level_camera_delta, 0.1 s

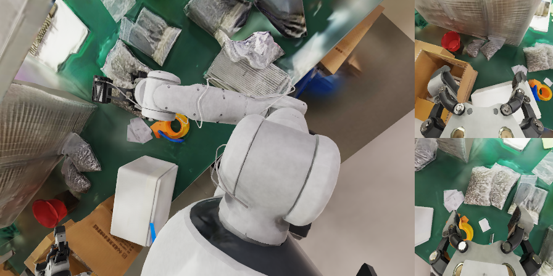R -369 558 62, -75 65 14, 19 1 98, 113. L -549 384 -395, -75 54 37, 45 1 89, 120. Camera 749, -20 97 -16, 98 20 0

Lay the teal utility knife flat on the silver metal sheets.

R528520497497502490491
